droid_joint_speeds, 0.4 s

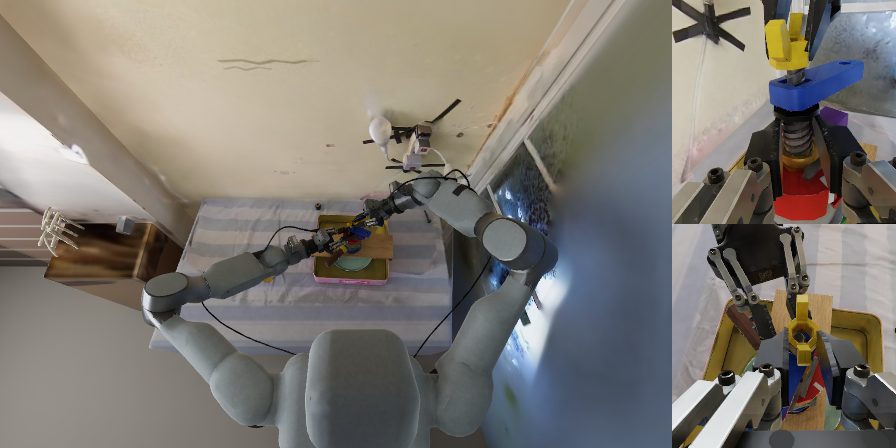R joints 60 65 -124 77 94 14 -56, 526 -23 264, -7 71 -70, 100 10 0, 21. L joints -17 -39 86 -97 -74 -26 13, 521 -14 213, 42 -89 -17, -90 -43 0, 20. Camera 36 25 1293, 43 1 -90, 0 -100 -1

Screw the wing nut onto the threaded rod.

[0.29, -0.18, -0.11, 0.64, 0.25, -0.32, 0.79, 0.94, 0.00, 0.00, 0.00, 0.00, 0.00, 0.00, 0.00, 0.96]
